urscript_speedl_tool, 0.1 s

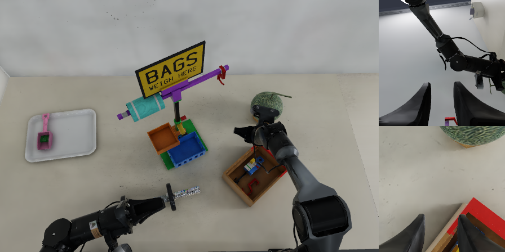R 225 923 400, 0 93 37, 97 8 -21, 32. L -72 690 126, 95 -7 30, 4 99 11, 23. Camera 1046, 0 90 43, 100 0 0

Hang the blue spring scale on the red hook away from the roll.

speedl(in_tool([-0.057, 0.032, 0.012, -0.18, -0.33, 0.61]), a=5) # right
rq_move(177) # right
speedl(in_tool([0.000, 0.000, 0.000, 0.00, 0.00, 0.00]), a=5) # left
rq_move(197) # left
